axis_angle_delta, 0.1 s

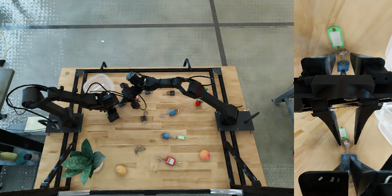R 125 168 25, -40 74 -54, 88 48 0, 0. L 97 220 14, 27 -30 -92, 88 47 11, 29. Camera -312 10 1037, 42 0 -91, -1 -100 -1

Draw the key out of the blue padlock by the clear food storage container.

right position: 0.2 -0.2 1.2; rotation: -0.29 -0.07 -0.95 0.6
left position: -0.1 0.0 0.2; rotation: -0.09 -0.90 -0.43 0.5; gripper: 3.1
